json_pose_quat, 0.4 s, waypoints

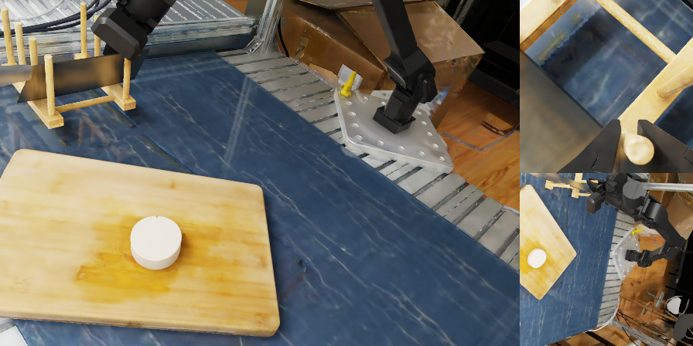R 509 -252 115, 29 -36 -89, -74 -67 3, 7. Camera 832 291 427, -66 -45 -61, -70 67 27
{"arm": {"position": [0.509, -0.252, 0.115], "rotation": [0.110, 0.891, -0.388, 0.210], "gripper": 0.007}}

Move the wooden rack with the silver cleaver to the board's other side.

{"arm": {"position": [0.464, -0.123, 0.141], "rotation": [0.073, 0.939, -0.247, 0.229], "gripper": 0.000}}
